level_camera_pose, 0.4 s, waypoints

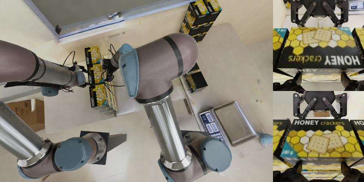R -266 855 384, -62 78 -13, -21 0 98, 88. L -371 854 358, 51 85 12, 20 2 -98, 88. Camera 1175, -4 96 29, 100 4 0
R434714346438578487479500598088 L407714340551585512520502402088

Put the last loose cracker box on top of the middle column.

R432713345438577486478500598088 L408714340551585512519502402088
